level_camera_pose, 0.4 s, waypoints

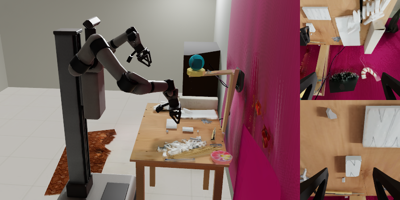R 160 761 1752, 24 97 -1, 8 -1 100, 63. L -4 491 2014, 56 83 -7, 10 2 99, 89. Camera 829, 0 34 94, 100 0 0
R540690688524597499508499600063 L499623753556583493510502599089

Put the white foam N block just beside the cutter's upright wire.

R534688684524597497509501600065
